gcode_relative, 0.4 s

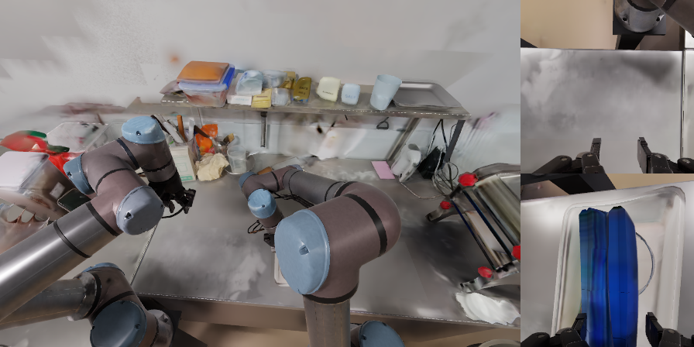R 308 -125 96, 2 -38 -93, -5 92 -38, 63. L 309 250 305, 0 0 -100, 1 100 0, 41. Camera -61 -24 897, 67 3 -74, 6 -100 1

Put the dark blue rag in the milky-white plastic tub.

T1 G91 G1 X0.6 Y9.8 Z55.8 A0.0 B0.0 C0.0 S63.2
T2 G91 G1 X0.0 Y0.0 Z0.0 A0.0 B0.0 C0.0 S40.3
